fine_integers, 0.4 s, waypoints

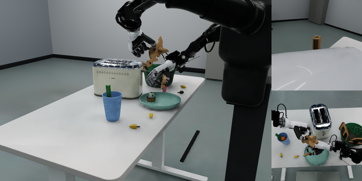R 324 72 71, -59 78 -21, 77 62 15, 10, tips -45 127 181, -48 162 201, -49 123 148, -68 130 137, -88 137 128. L 376 61 223, -63 -65 -42, 77 -54 -33, 10, tips 37 118 189, 39 166 199, 43 125 148, 65 130 141, 85 134 133. Camera -102 1095 403, 46 -83 -31, -88 -48 0
32432,7247,7067,-6943,-17175,-7613,1017,-4461,12695,18128,-4822,16153,20113,-4909,12324,14825,-6816,12975,13749,-8750,13667,12787,37555,6132,22294,20610,13615,-15411,1001,3666,11793,18858,3912,16586,19903,4335,12522,14790,6465,13035,14066,8547,13433,13312

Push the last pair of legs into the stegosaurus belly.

31517,7295,7614,-8297,-12113,-8167,0,-4466,12626,18166,-4822,16153,20113,-4909,12324,14824,-6816,12975,13748,-8750,13667,12787,37683,6142,22184,20568,13674,-15444,0,3658,11714,18870,3912,16561,19897,4335,12522,14790,6465,13035,14066,8547,13433,13312
